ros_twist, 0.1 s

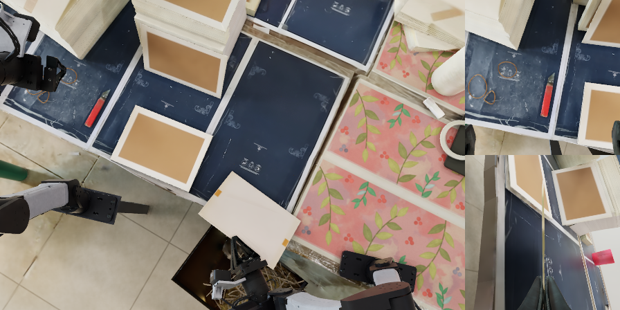R -6 -27 87, 76 60 -25, 44 -20 88, 4. L 269 462 312, 46 0 -89, -1 -100 0, 98. Camera 50 -6 1062, 16 4 -99, 22 -97 0

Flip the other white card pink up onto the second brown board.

right_twist: {linear: {x: 0.095, y: 0.081, z: 0.179}, angular: {x: 0.33, y: 0.91, z: 0.10}}
right_gripper: {position: 0.000}
left_twist: {linear: {x: 0.000, y: 0.000, z: 0.000}, angular: {x: 0.00, y: 0.00, z: 0.00}}
left_gripper: {position: 0.098}
